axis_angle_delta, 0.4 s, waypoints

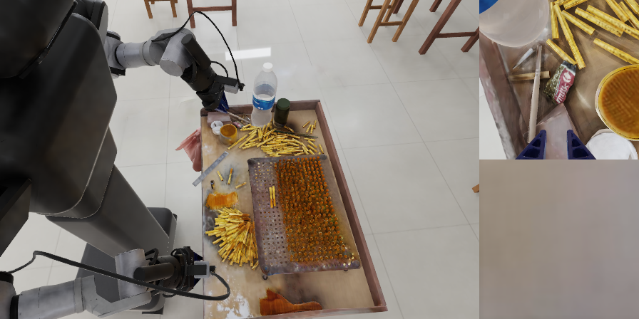R 235 -154 -104, 50 28 -82, 8 -96 -27, 44. L 298 340 92, 47 4 -88, -26 -95 -18, 16. Camera 356 -321 825, -1 53 -85, 100 2 0

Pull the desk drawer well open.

right position: 0.0 -0.1 -0.1; rotation: -0.14 -0.99 -0.07 0.1; gripper: 3.9
left position: 0.5 1.4 -1.2; rotation: 0.64 0.46 -0.61 3.3; gripper: 1.6
